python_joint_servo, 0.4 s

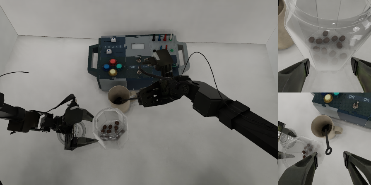R joints 31 0 31 29 27 -16, 341 -28 209, 35 49 -80, 48 -83 -30, 41. L joints 5 25 50 -80 55 161, 274 150 56, 7 -80 -60, -99 -10 2, 65. Camera -4 -13 869, 47 1 -88, 3 -100 0
right.servo_j([0.544, -0.006, 0.548, 0.499, 0.474, -0.272])
right.gripper.move(0.041)
left.servo_j([0.083, 0.444, 0.864, -1.396, 0.965, 2.808])
left.gripper.move(0.065)

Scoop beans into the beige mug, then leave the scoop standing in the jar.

right.servo_j([0.543, 0.035, 0.552, 0.515, 0.448, -0.282])
right.gripper.move(0.042)
left.servo_j([0.080, 0.446, 0.865, -1.396, 0.968, 2.811])
left.gripper.move(0.066)
